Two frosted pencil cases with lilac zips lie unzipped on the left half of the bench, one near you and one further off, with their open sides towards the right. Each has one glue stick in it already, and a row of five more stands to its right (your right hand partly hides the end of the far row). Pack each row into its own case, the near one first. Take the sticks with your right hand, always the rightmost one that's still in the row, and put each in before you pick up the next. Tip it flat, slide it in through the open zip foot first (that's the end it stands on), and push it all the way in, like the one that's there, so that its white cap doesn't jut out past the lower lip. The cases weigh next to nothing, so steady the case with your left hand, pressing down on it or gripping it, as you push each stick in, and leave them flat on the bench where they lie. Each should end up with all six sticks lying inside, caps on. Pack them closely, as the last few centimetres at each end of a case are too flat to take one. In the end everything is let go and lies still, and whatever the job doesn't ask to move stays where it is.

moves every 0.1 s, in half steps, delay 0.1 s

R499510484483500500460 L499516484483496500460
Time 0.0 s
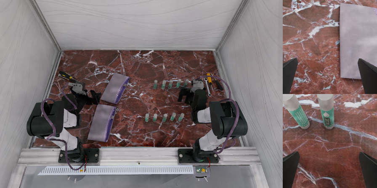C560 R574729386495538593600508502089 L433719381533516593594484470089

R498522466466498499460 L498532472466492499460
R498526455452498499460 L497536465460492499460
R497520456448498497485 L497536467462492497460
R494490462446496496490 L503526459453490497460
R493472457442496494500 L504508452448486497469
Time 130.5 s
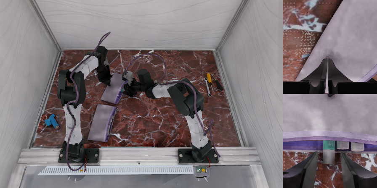C560 R475731393414543527532504595034 L454729402515597520597481516000

R544458500510504505500 L499512499
R542456507508506506500 L499512499
R534458509507506504500 L499512499
R510478513503508503473 L499512499
R490498515497510500473 L499512499
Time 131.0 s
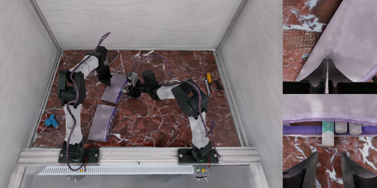C560 R481731392415543528533504594030 L454729402515597520597481516000

R477506513496510498481 L499512499
R471510519494510497500 L499512499
R461506520497508497500 L499512499
R460500524497508497500 L499512499
R467494526499508499500 L499512499
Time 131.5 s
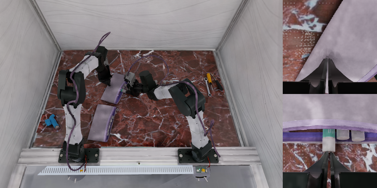C560 R477732392415544528534505594003 L454729402515597520597481516000

R471494525499508499500 L499512499
R481496521497508497500 L499512499
R487498518496508498500 L499512499
R515482513494514497500 L499512499
R542466510493520498500 L499512499
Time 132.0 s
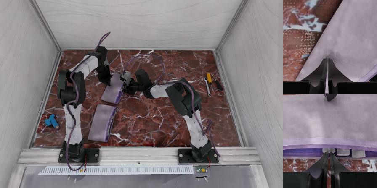C560 R472732394414543528533504594003 L454729402515597520597481516000

R555464506480530497500 L499512499
R559460499470538498500 L499512499
R561448506463546499500 L499512499
R562450505458550499500 L499512499
R565458499451550494500 L499512499
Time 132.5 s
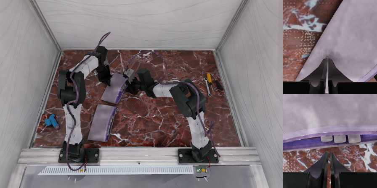C560 R478729393419548533544515588003 L454729402515597520597481516000

R567464495448550494500 L499512499
R567464498446548493500 L499512499
R562452502451548494500 L499512499
R561442506453548494534 L499512499
R562440505455546496534 L499512499
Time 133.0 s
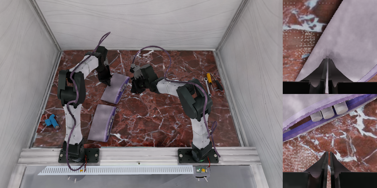C560 R488728391429562533564537567007 L454729402515597520597481516000

R564442503456546495524 L499512499
R566446500456546495500 L499512499
R571444499455548493500 L499512499
R575438498455548493500 L499512499
R578432501458550493500 L499512499
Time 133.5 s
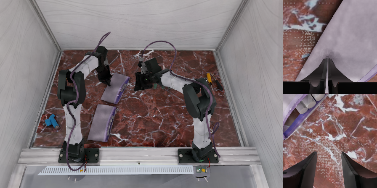C560 R498724391438573530577550539036 L454729402515597520597481516000

R579428499458550493500 L499512499
R579432494458550493500 L499512499
R579432491458550493500 L499512499
R582440488456550492500 L499512499
R585444485455548493500 L499512499
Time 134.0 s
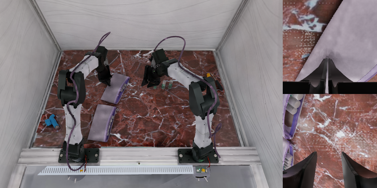C560 R509717392447581526584554505036 L454729402515597520597481516000

R592448484454548492500 L499512499
R597456480451548492500 L499512499
R600462477447546490500 L499512499
R601468473444544490500 L499512499
R574484471454532492500 L499512499
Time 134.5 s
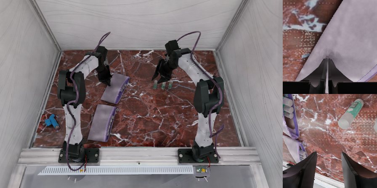C560 R525707393455587521582550472036 L454729402515597520597481516000

R572480468451532492500 L499512499
R572470471451532492500 L499512499
R560466479458528493500 L499512499
R567468492461532493500 L499512499
R571472499459536495500 L499512499
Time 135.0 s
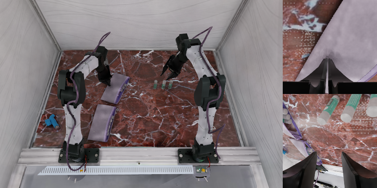C560 R537702395460591512576540450036 L454729402515597520597481516000

R562472507463536496500 L499512499
R556504504462540497500 L499512499
R547532491459544500500 L499512499
R530532480463536499500 L499512499
R522540479462538500500 L499512499
